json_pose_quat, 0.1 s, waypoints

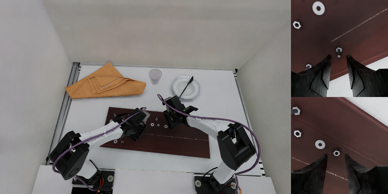R 301 -94 42, 36 19 -91, 47 -88 0, 32. L 224 114 45, 33 -21 -92, -54 -84 0, 32. Camera -102 37 995, 51 3 -86, 5 -100 0
{"right": {"position": [0.301, -0.094, 0.042], "rotation": [0.050, -0.950, -0.235, -0.200], "gripper": 0.032}, "left": {"position": [0.224, 0.114, 0.045], "rotation": [0.054, 0.941, -0.276, 0.189], "gripper": 0.032}}

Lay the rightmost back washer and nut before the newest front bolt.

{"right": {"position": [0.297, -0.096, 0.027], "rotation": [0.049, -0.951, -0.227, -0.202]}, "left": {"position": [0.231, 0.109, 0.079], "rotation": [0.059, 0.939, -0.279, 0.194]}}
